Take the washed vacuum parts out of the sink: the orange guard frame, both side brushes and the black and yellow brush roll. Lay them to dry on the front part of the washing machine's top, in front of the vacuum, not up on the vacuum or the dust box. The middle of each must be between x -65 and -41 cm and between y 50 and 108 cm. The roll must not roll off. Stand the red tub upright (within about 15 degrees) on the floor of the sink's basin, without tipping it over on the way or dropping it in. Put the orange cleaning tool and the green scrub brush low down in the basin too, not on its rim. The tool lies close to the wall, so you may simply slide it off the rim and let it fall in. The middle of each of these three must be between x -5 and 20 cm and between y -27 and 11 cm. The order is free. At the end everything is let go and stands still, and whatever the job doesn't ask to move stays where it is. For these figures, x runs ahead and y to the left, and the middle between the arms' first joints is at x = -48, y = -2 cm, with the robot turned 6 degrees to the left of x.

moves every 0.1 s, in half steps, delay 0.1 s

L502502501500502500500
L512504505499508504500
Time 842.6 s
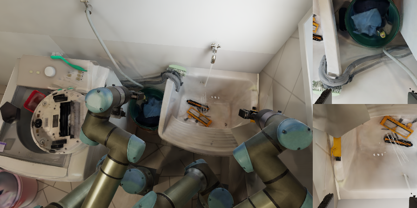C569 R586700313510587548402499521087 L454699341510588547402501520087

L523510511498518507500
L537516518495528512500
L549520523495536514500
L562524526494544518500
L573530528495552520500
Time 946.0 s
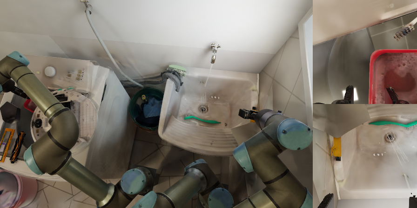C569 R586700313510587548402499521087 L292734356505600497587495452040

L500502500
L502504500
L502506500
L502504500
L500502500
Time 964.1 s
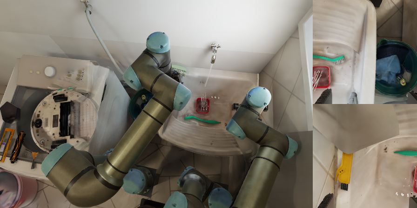C569 R595739328523596517403521514087 L492706350500600500401500516087

hold
hold
hold
R509518504495502497500
R527562510486506487500
R547616515475510475500
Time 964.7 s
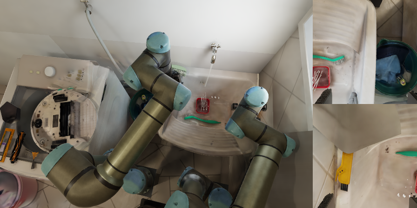C569 R596742329525596515404523514087 L492706350500600500401500516087

R555654515469514464500
R550658510470514460500
R536636504476510461500
R518590498485506471500
R508540498492502485500
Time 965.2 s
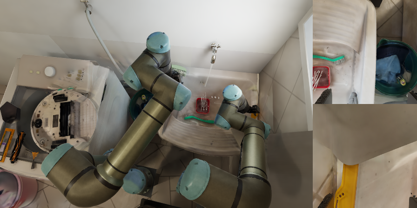C569 R606774331552585492416553514087 L492706350500600500401500516087

R500510498
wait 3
R500502500
R502504500
R502506500
R504506499
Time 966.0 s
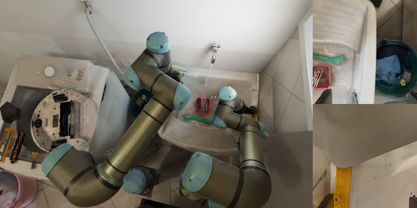C569 R607775331554584491417555514087 L492706350500600500401500516087

R502506500
R502506500
R502506500
R504506499
R504506499
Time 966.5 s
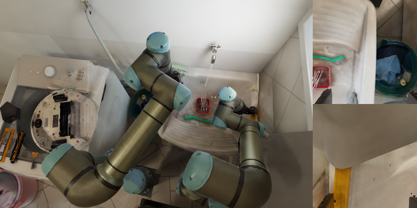C569 R607776331554584491417555514087 L492706350500600500401500516087

R502506500
R502506500
R502506500
R504508499
R504508499
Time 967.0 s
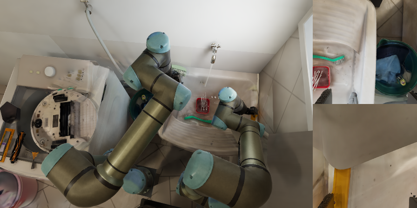C569 R607777331554584491417555514087 L492706350500600500401500516087

R504506499
R502506500
R502506500
R502508500
R504506499
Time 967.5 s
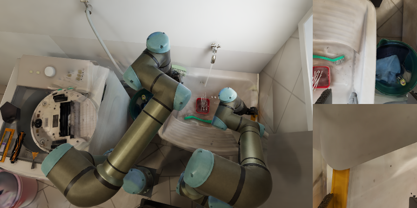C569 R608778331554584491417555514087 L492706350500600500401500516087

R502506500
R502506500
R502506500
R504506499
R504506499
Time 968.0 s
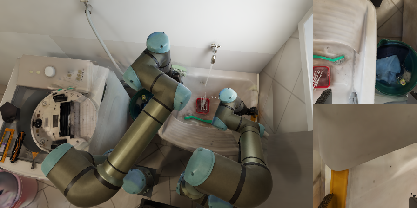C569 R608779331554584491417555514087 L492706350500600500401500516087

R502506500
R502506500
R502506500
R504508499
R504508499
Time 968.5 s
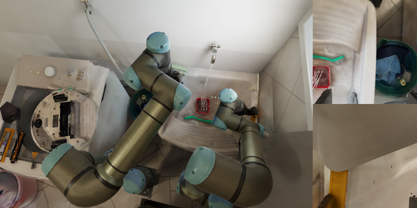C569 R609780331554584491417555514087 L492706350500600500401500516087

R500500500
R500500500
R500498500
hold
hold
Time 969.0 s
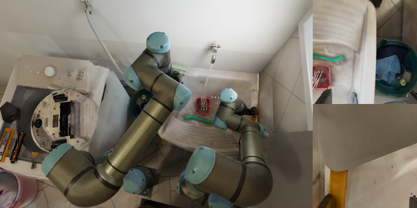C569 R609780331554584491417555514088 L492706350500600500401500516087

hold
R500502502
hold
R500504502
R499504502
R499504504
R498504507
R496504509
R495504512
R493504514
R493504514
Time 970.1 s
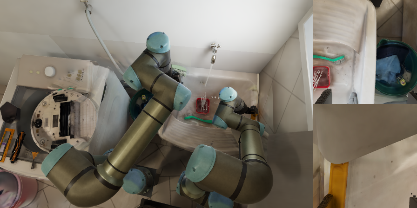C569 R609780333554584491418555514088 L492706350500600500401500516087

R493504512
R491504513
R490504511
R488504511
R487504507
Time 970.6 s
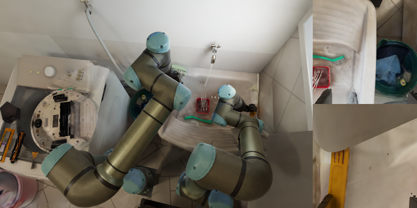C569 R608780336554584491418555514088 L492706350500600500401500516087

R485504508
R484504504
R482506502
R482508502
R482510502
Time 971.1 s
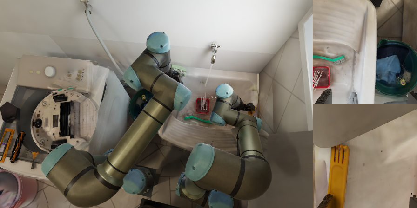C569 R605780337554584491418555514088 L492706350500600500401500516087

R486510501
R486508501
R484508500
R482508500
R484506500
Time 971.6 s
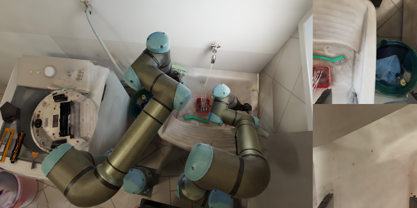C569 R602782338554584491417554514088 L492706350500600500401500516087

R486500501
R488484501
R488468503
R492452502
R494448501
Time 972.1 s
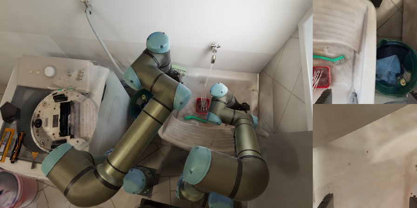C569 R599779338554584491417554514088 L492706350500600500401500516087

R498464500
R500484500
R500498500
hold
R489480497505500503500
R478462495508498508500
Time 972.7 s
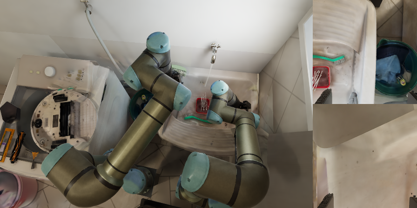C569 R598773338554584491417554514088 L492706350500600500401500516087

R459432492512498516500
R450416490513496521500
R444398489516496525500
R445396487516496525500
R447392486516496525500
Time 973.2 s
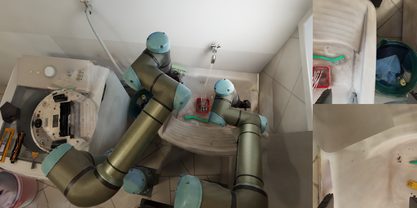C569 R589757336541591501410540517088 L492706350500600500401500516087

R451390485516496525500
R455388484519496526500
R457388484519496526500
R461386483518496524500
R465386482516496525500
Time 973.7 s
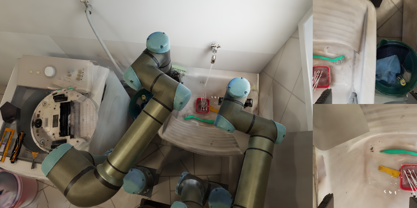C569 R577729332520597516403517518088 L492706350500600500401500516087

R471400482513498521500
R478414485513498519500
R488452493507498511500
R495478497
hold
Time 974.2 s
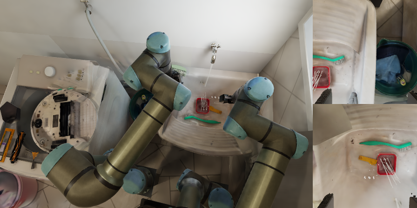C569 R572714329508597524402504517088 L492706350500600500401500516087

hold
hold
hold
hold
hold
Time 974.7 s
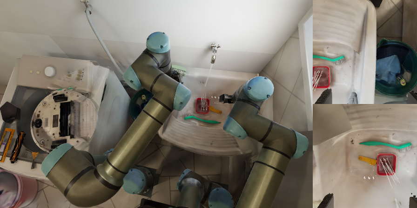C569 R572714329508597523402504517088 L492706350500600500401500516087

hold
hold
hold
hold
hold
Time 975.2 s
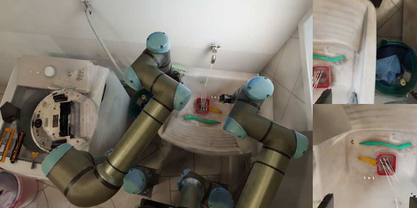C569 R572714329508597523402504517088 L492706350500600500401500516087

hold
hold
hold
hold
hold
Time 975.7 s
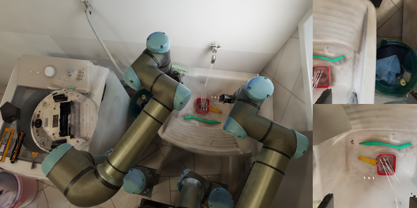C569 R572714329508597523402504517088 L492706350500600500401500516087

done
